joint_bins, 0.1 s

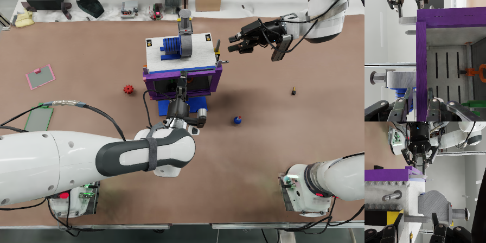R joints 18 5 -7 -124 84 93 139, 459 -157 383, -22 96 -14, -4 13 99, 44. L joints 39 -16 -117 -135 102 110 -57, 342 21 347, 99 -13 3, 3 -1 -100, 24. Camera -51 23 935, 35 0 -94, 0 -100 -1

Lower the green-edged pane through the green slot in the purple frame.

128 128 128 128 128 128 128 130 136 131 119 128 130 125 129 71
